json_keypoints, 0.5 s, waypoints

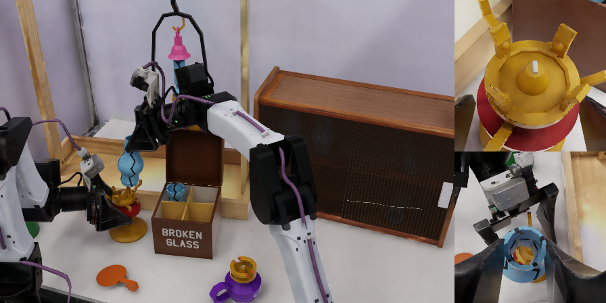R 311 196 266, -14 94 -32, 99 13 -5, 33. L 304 240 72, 61 -78 -18, -78 -63 9, 85. Camera -545 -301 884, 79 26 -55, 31 -95 0
{"right": {"points": [327.8, 83.5, 304.7, 284.4, 192.4, 267.8, 337.0, 199.5, 264.9]}, "left": {"points": [231.5, 333.0, 93.2, 263.3, 207.0, 76.2, 345.0, 272.9, 67.0]}}

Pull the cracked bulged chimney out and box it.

{"right": {"points": [322.5, 4.6, 326.0, 342.6, 114.5, 281.0, 361.8, 109.0, 280.6]}, "left": {"points": [205.9, 369.3, 104.3, 235.9, 242.6, 88.4, 319.3, 307.5, 81.7]}}
